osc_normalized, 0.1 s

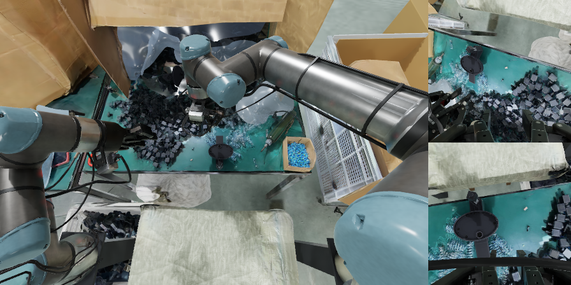R 445 32 131, -16 0 -99, 15 99 -3, 31. L 348 199 230, 35 -37 -86, -21 86 -46, 47. Camera 102 -32 742, 42 5 -91, 2 -100 -4

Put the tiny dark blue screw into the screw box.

[-0.040, 0.064, -0.098, -0.002, -0.044, -0.085, 0.32, 0.000, 0.000, 0.000, 0.000, 0.000, 0.000, -0.09]
